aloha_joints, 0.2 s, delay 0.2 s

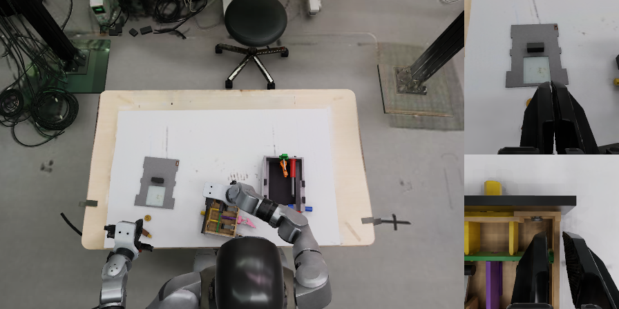R joints -57 -5 58 27 16 52 30, 258 74 36, 8 44 -89, 98 -19 -1, 12. L joints 60 53 36 -31 -56 12 -19, 169 293 170, 80 -14 -58, -17 -99 1, 0. Camera 65 38 1115, 31 -1 -95, -1 -100 1
[1.040, 0.922, 0.626, -0.534, -0.984, 0.206, -0.326, 0.00, -0.987, -0.092, 1.020, 0.465, 0.274, 0.911, 0.522, 0.15]

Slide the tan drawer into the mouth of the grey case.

[1.040, 0.922, 0.626, -0.534, -0.984, 0.206, -0.326, 0.00, -0.995, -0.060, 1.028, 0.587, 0.253, 0.840, 0.513, 0.14]
